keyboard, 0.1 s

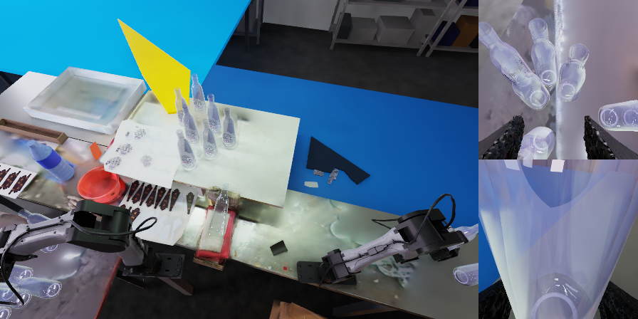R 756 914 268, 94 25 21, 22 -1 -98, 66. L -725 773 150, -69 72 -9, -12 1 99, 51. Camera 960, -1 82 57, 100 1 0

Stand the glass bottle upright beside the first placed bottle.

R> z28 L> d5 s5 q1
